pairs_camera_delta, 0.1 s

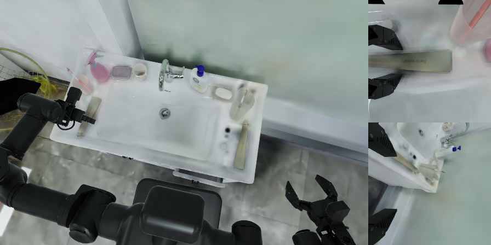R 439 205 889, -15 -63 76, 98 -20 3, 108. L -495 -14 1190, -1 16 99, 95 32 -4, 55. Camera 1158, 0 -26 -97

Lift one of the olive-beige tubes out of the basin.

L: position x=-2 y=+2 z=+1 rotation rx=-0.1 ry=-0.1 rz=+0.0 grip=-1
